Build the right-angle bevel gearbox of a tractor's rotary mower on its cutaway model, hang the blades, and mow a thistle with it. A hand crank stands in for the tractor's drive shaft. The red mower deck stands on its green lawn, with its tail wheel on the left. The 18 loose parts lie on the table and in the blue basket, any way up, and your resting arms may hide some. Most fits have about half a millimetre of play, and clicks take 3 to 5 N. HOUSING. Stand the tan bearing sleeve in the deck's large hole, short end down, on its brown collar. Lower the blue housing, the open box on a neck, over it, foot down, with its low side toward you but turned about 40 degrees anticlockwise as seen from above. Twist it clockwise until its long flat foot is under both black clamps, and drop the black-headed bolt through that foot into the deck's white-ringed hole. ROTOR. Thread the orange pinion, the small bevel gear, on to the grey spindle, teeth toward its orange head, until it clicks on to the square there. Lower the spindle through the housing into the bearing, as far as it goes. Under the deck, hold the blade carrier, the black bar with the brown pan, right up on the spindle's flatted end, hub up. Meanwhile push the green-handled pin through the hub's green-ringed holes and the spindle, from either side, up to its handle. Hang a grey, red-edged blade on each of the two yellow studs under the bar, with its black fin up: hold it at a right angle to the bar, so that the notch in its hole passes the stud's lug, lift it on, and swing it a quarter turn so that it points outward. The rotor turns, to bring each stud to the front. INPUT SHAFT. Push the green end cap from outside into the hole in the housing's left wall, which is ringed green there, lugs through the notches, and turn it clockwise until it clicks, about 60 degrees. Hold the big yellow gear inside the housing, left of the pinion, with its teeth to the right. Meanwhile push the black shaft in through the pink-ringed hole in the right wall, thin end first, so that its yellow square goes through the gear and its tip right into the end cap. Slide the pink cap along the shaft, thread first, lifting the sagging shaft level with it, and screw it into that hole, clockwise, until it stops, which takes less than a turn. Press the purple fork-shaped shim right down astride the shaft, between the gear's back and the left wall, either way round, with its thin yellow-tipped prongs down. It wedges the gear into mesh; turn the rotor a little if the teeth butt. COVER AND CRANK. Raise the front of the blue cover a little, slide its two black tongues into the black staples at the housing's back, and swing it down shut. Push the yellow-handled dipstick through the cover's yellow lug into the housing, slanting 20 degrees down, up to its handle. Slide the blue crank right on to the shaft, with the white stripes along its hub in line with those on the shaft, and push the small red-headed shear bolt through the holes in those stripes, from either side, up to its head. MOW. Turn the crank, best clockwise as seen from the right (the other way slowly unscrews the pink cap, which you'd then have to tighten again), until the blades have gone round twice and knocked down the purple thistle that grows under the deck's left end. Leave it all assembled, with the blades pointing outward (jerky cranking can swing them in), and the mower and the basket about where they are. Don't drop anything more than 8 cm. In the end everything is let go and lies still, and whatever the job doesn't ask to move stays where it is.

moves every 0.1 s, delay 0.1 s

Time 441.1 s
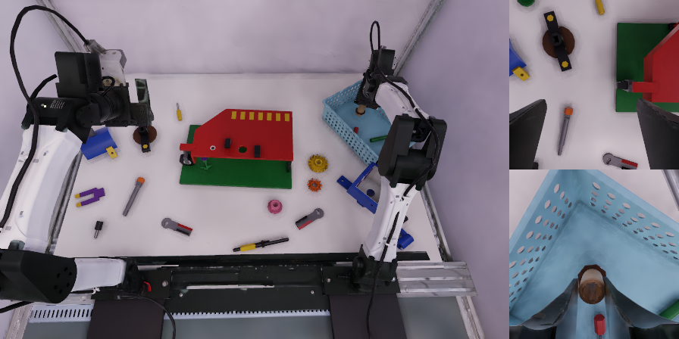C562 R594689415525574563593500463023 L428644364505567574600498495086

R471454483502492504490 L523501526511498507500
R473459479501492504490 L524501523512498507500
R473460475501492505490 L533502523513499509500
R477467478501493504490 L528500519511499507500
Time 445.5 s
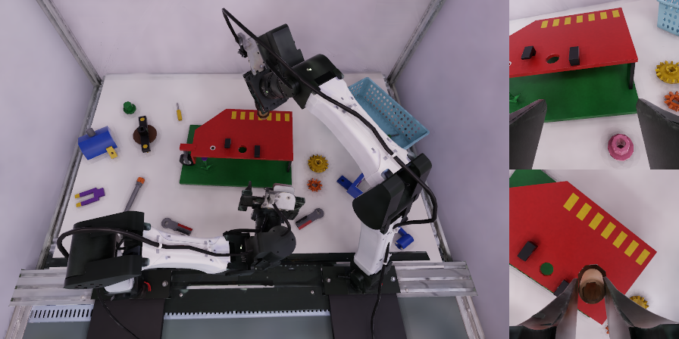C562 R502650372463575556579493561023 L509664324508504600599511492086

R470506479502490507490 L495503500500497501500
R472503478502491509490 L496503500500498502500
R474505476501492509490 L497502500
R477502481501493507490 L499502500
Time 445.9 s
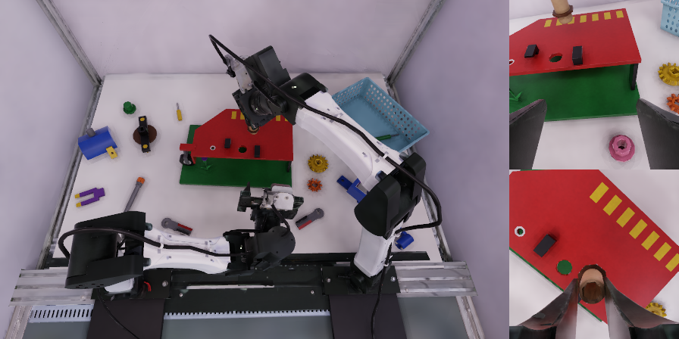C562 R495656366458574552574496567023 L508665324506503600599511494086

R481504485501494506490
R485505488501495506490
R489508488501496505490
R489506488501496505490
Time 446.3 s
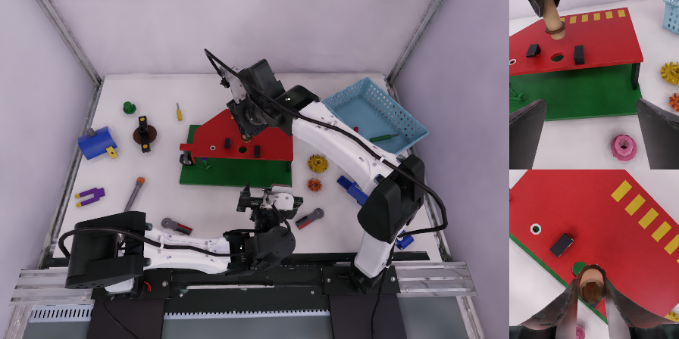C562 R492661364455574550573498569023 L508665324506504600599512494086

R489501490501496505490
R490497492502496505490
R492497493502496505490
R493499492502496504490
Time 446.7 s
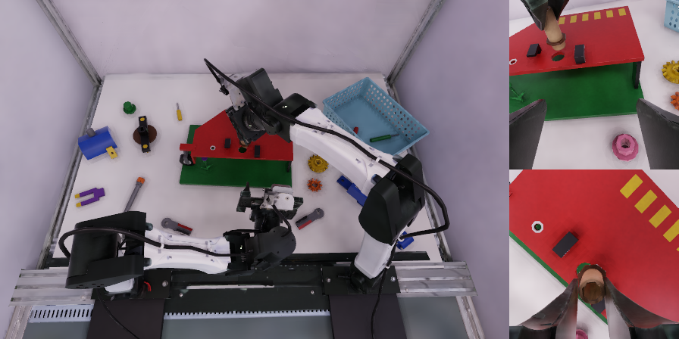C562 R491664363453573550572499569023 L507665324506504600599513494086

R494500492501497504490
R494499492501497503490
R494496493501497503490
R494494492501497503490
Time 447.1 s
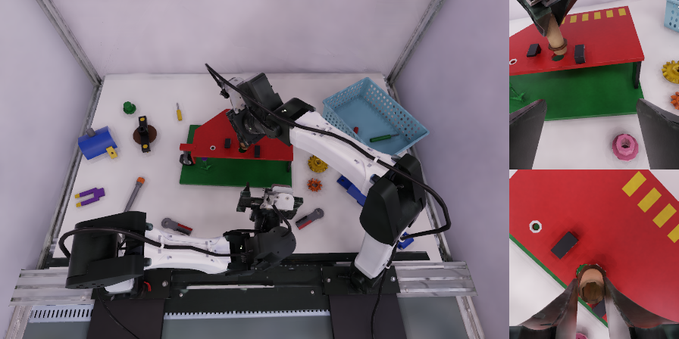C562 R491667363453573550572499569023 L507665324506504600599513494086

R494493492501497503490
R495493492501497503490
R495493492501497503490
R496494492500497503490
